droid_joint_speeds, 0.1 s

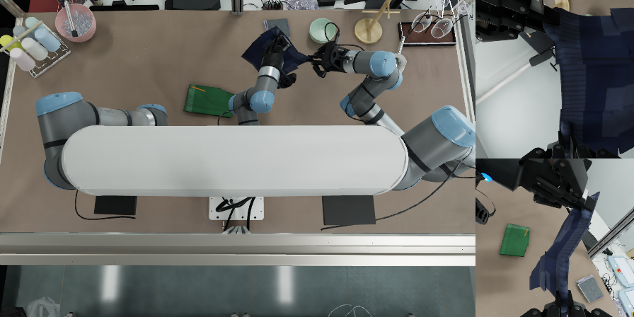R joints 62 -86 126 -46 125 -9, 480 -298 412, 44 59 -68, 89 -25 37, 12. L joints -18 -157 -89 -120 -35 90, 534 -169 486, 95 -25 -18, 2 64 -77, 12. Camera -143 -22 1530, 20 1 -98, 0 -100 -1

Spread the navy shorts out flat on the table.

[-0.01, -0.01, 0.01, 0.00, -0.01, 0.00, 0.43, 0.00, 0.00, 0.00, -0.01, 0.00, 0.00, 1.00]
